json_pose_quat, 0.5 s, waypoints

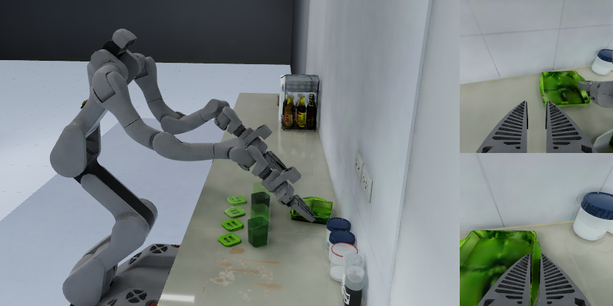R 790 -219 29, 73 -11 -67, -14 -99 0, 15. L 678 -14 134, 75 -15 -64, -20 -98 0, 36. Camera 643 -1827 873, -10 93 -34, 99 11 0
{"right": {"position": [0.790, -0.219, 0.029], "rotation": [0.029, 0.911, -0.066, 0.405], "gripper": 0.015}, "left": {"position": [0.678, -0.014, 0.134], "rotation": [0.042, 0.900, -0.094, 0.423], "gripper": 0.036}}

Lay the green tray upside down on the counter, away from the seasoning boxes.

{"right": {"position": [0.791, -0.219, 0.029], "gripper": 0.009}, "left": {"position": [0.734, -0.056, 0.075], "rotation": [0.029, 0.911, -0.068, 0.407]}}
